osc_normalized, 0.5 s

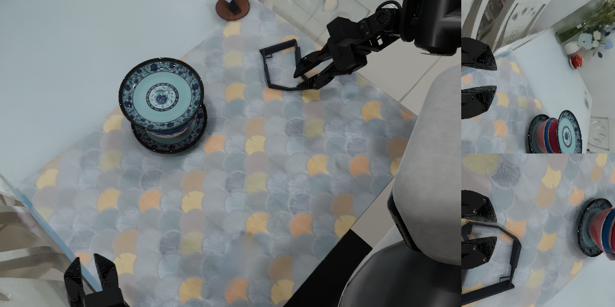R 435 -310 49, 43 48 -77, 86 -49 17, 20. L 412 294 208, 82 -29 -49, -47 -83 -30, 21. Camera 160 209 970, 26 -27 -93, -72 -70 0

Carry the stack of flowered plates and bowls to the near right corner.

[0.084, 0.112, 0.101, -0.183, -0.345, 0.345, 0.56, 0.180, -0.232, -0.171, 0.351, -0.251, -0.369, 0.55]
